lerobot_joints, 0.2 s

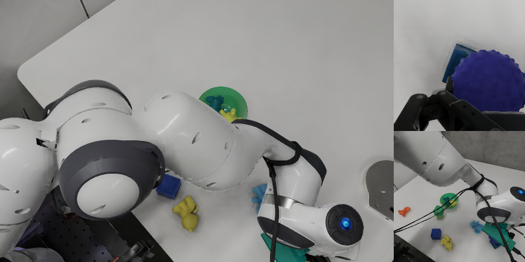R joints 2 55 -40 -103 50 138 -49, 513 -364 92, 0 0 -100, 27 96 0, 81. Camera 280 -245 1082, 24 26 -94, 72 -69 0
{"j1.pos": 2.3, "j2.pos": 54.8, "j3.pos": -39.7, "j4.pos": -102.9, "j5.pos": 50.4, "j6.pos": 137.9, "j7.pos": -48.7, "grip.pos": 92}

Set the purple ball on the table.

{"j1.pos": 2.9, "j2.pos": 53.8, "j3.pos": -40.4, "j4.pos": -103.5, "j5.pos": 49.9, "j6.pos": 137.3, "j7.pos": -48.1, "grip.pos": 46}
